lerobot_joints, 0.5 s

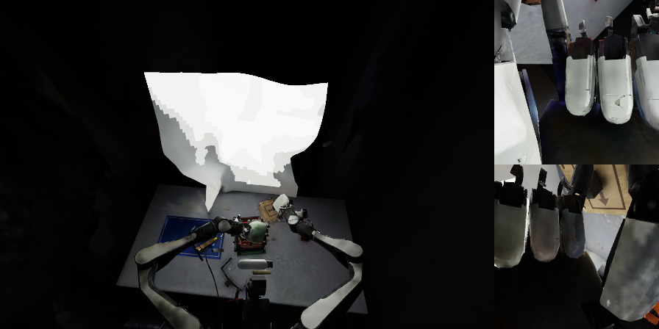R joints -27 -69 74 -93 -21 3, 544 -232 79, -1 0 -100, -93 -36 1, 40, tips 43 105 70, 46 38 77, 26 76 6, 41 75 -7, 54 72 -21. L joints 5 -70 58 138 -39 -22, 394 -21 165, -10 10 -99, -12 -99 -9, 24, tips 45 -96 67, 45 -46 69, 25 -71 7, 30 -78 -18, 50 -69 -22. Camera -42 23 1209, 64 -3 -77, -3 -100 1
{"right_j1.pos": -26.6, "right_j2.pos": -69.1, "right_j3.pos": 73.9, "right_j4.pos": -92.6, "right_j5.pos": -20.9, "right_j6.pos": 2.6, "right_grip.pos": 42, "right_thumb_x.pos": 42.8, "right_thumb_y.pos": 104.7, "right_thumb_z.pos": 70.5, "right_index_x.pos": 46.4, "right_index_y.pos": 38.3, "right_index_z.pos": 77.1, "right_middle_x.pos": 26.0, "right_middle_y.pos": 75.7, "right_middle_z.pos": 6.5, "right_ring_x.pos": 40.7, "right_ring_y.pos": 74.6, "right_ring_z.pos": -7.5, "right_little_x.pos": 54.3, "right_little_y.pos": 72.2, "right_little_z.pos": -21.3, "left_j1.pos": 4.8, "left_j2.pos": -69.6, "left_j3.pos": 57.7, "left_j4.pos": 138.2, "left_j5.pos": -39.0, "left_j6.pos": -22.3, "left_grip.pos": 25, "left_thumb_x.pos": 45.2, "left_thumb_y.pos": -95.5, "left_thumb_z.pos": 67.4, "left_index_x.pos": 44.6, "left_index_y.pos": -45.7, "left_index_z.pos": 69.2, "left_middle_x.pos": 25.4, "left_middle_y.pos": -71.1, "left_middle_z.pos": 6.7, "left_ring_x.pos": 29.9, "left_ring_y.pos": -77.8, "left_ring_z.pos": -17.6, "left_little_x.pos": 50.4, "left_little_y.pos": -68.9, "left_little_z.pos": -21.7}

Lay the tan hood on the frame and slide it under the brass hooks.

{"right_j1.pos": -21.1, "right_j2.pos": -82.4, "right_j3.pos": 88.0, "right_j4.pos": -78.5, "right_j5.pos": -20.9, "right_j6.pos": -12.4, "right_grip.pos": 39, "right_thumb_x.pos": 42.7, "right_thumb_y.pos": 105.3, "right_thumb_z.pos": 70.6, "right_index_x.pos": 46.4, "right_index_y.pos": 38.1, "right_index_z.pos": 77.1, "right_middle_x.pos": 26.0, "right_middle_y.pos": 75.7, "right_middle_z.pos": 6.5, "right_ring_x.pos": 40.7, "right_ring_y.pos": 74.6, "right_ring_z.pos": -7.5, "right_little_x.pos": 54.3, "right_little_y.pos": 72.2, "right_little_z.pos": -21.3, "left_j1.pos": 6.6, "left_j2.pos": -64.5, "left_j3.pos": 61.7, "left_j4.pos": 127.7, "left_j5.pos": -57.6, "left_j6.pos": -10.2, "left_grip.pos": 32, "left_thumb_x.pos": 45.2, "left_thumb_y.pos": -95.5, "left_thumb_z.pos": 67.4, "left_index_x.pos": 44.6, "left_index_y.pos": -45.6, "left_index_z.pos": 69.2, "left_middle_x.pos": 25.4, "left_middle_y.pos": -71.1, "left_middle_z.pos": 6.6, "left_ring_x.pos": 30.0, "left_ring_y.pos": -77.8, "left_ring_z.pos": -17.6, "left_little_x.pos": 50.4, "left_little_y.pos": -68.9, "left_little_z.pos": -21.7}
